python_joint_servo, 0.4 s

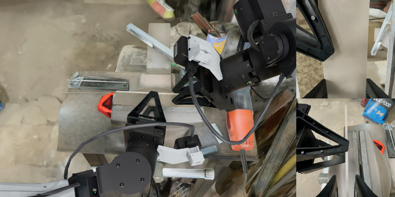R joints 28 106 109 -70 -48 -60, 302 -9 277, -12 77 -62, 99 14 -1, 21. L joints -66 86 41 44 -64 89, 285 38 254, 100 -4 -1, -1 1 -100, 44. Camera 3 -2 716, 54 9 -84, 17 -98 0
right.servo_j([0.482, 1.859, 1.905, -1.229, -0.833, -1.046])
right.gripper.move(0.021)
left.servo_j([-1.150, 1.504, 0.712, 0.765, -1.116, 1.562])
left.gripper.move(0.044)

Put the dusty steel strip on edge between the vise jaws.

right.servo_j([0.482, 1.857, 1.905, -1.227, -0.833, -1.046])
right.gripper.move(0.000)
left.servo_j([-1.149, 1.502, 0.710, 0.764, -1.109, 1.562])
left.gripper.move(0.039)
